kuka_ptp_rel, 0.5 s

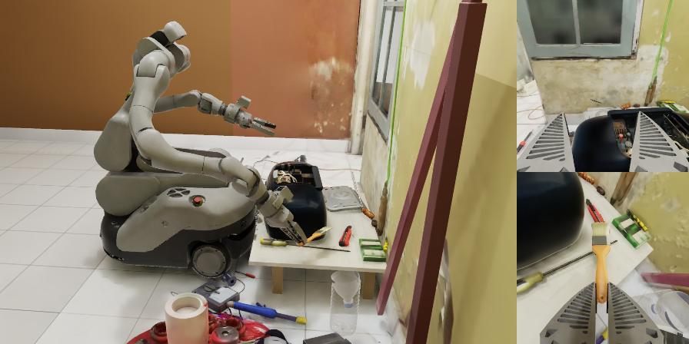R joints -53 -47 -11 -91 -1 -25 36, 557 -343 258, 57 24 -79, 71 -63 31, 18. L joints 108 -1 -4 -160 -2 33 -3, 408 246 515, 93 1 -37, 0 -100 -1, 119. Camera 549 -1830 1065, -9 93 -34, 99 10 0

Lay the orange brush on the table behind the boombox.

R: PTP_REL {A1 14.75, A2 2.33, A3 -12.92, A4 17.19, A5 -10.83, A6 22.14, A7 0.14}
R: GRIP(0.0)
